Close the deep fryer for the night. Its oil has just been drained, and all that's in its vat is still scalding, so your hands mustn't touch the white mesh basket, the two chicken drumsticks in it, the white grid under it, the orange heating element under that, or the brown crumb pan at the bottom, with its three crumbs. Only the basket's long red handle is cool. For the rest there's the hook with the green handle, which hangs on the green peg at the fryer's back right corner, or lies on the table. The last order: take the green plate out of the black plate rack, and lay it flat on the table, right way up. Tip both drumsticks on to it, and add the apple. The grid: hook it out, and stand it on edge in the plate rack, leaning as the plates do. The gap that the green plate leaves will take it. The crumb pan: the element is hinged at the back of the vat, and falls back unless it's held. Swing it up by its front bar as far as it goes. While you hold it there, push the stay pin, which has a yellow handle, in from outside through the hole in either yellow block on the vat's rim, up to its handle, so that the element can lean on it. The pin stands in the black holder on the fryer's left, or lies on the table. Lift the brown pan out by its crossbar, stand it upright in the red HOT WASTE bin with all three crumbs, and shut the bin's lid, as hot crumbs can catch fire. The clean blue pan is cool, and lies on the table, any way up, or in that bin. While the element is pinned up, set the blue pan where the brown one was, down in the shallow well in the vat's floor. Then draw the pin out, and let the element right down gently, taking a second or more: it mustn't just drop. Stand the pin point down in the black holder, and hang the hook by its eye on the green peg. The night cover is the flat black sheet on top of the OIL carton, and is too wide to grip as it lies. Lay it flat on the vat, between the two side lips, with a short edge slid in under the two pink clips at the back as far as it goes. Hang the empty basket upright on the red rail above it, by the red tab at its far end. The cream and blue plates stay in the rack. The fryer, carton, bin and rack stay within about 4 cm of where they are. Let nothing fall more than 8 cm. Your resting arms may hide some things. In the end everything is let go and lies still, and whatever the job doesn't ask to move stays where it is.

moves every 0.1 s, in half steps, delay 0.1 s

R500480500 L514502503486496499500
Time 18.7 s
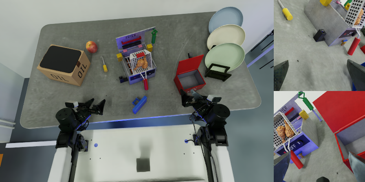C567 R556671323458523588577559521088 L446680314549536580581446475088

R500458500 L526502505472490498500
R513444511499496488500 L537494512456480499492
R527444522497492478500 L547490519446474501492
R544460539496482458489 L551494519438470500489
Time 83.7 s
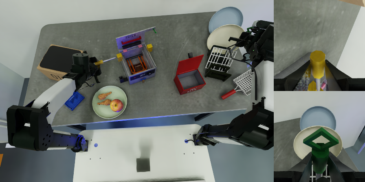C567 R618633373524547585596500473022 L442672365514565575475429566021

R500508498
R500508498
R500508498
R500508498
R500508498
R502506498
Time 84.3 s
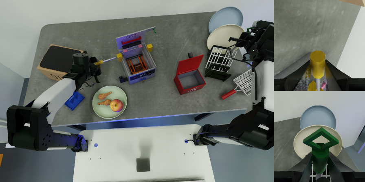C567 R618634373524548585596500473022 L442672365514565575475429566021

hold
hold
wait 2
R471492510500496500490
R445484523500492500490
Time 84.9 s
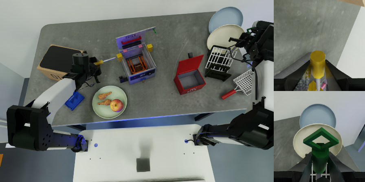C567 R617634373523549584596500473022 L442672365514565575475429566021

R406482535500486500490
R382486539500482500490
R370492533500482500490
R368494527500484500490
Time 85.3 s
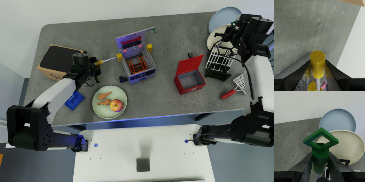C567 R597631380513548587599500486022 L442672365514565575475429566021

R367498516500484502490
R367500508498484502490
R368504498498484500490
R368506492500484500490
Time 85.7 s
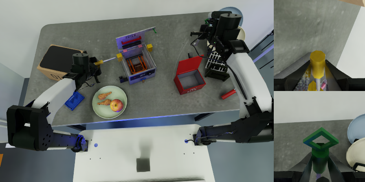C567 R569630383500548588600500500022 L442672365514565575475429566021

R369510482500484500490
R369512476500484502490
R372516467500484502490
R374520461500486500490
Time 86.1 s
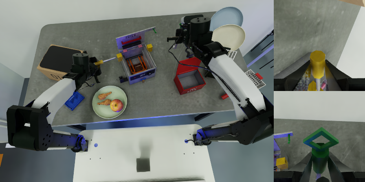C567 R542632379487549586599500514022 L442672365514565575475429566021

R377522451502486500490
R381522445502486500490
R387524437502486502490
R392528432500484502490
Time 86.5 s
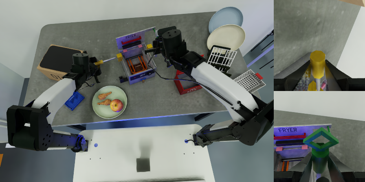C567 R516636368476549584596500528022 L442672365514565575475429566021

R417524443500488500490
R442520459502494500490
R477510483
R496504496
